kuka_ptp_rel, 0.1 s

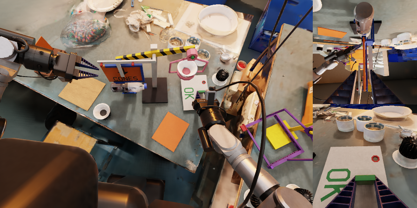R joints -18 -76 44 -102 38 20 23, 500 -357 48, 91 16 -38, 17 -99 1, 34. L joints -48 54 -16 -76 115 79 -23, 462 124 209, 11 -85 -52, 99 13 0, 29. Camera 146 -165 762, 35 4 -94, 11 -99 0

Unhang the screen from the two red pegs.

R: PTP_REL {A1 0.13, A2 0.54, A3 -0.14, A4 0.48, A5 0.50, A6 -0.20, A7 0.09}
R: GRIP(22.2)
L: GRIP(28.3)
